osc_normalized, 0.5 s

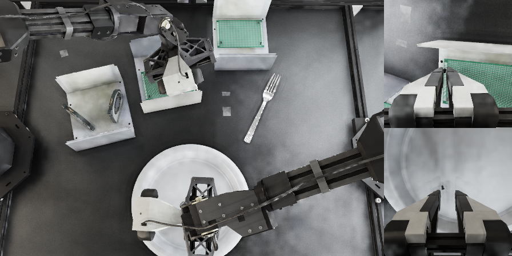R -137 -12 34, 1 0 -100, 100 -4 1, 19. L 174 9 36, -17 -28 -95, -24 94 -23, 3. Camera -161 11 788, 29 -1 -96, 0 -100 1

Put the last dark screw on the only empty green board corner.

[-0.007, 0.000, -0.007, 0.000, 0.000, 0.000, 0.40, 0.003, 0.000, -0.002, 0.000, 0.000, 0.000, 1.00]
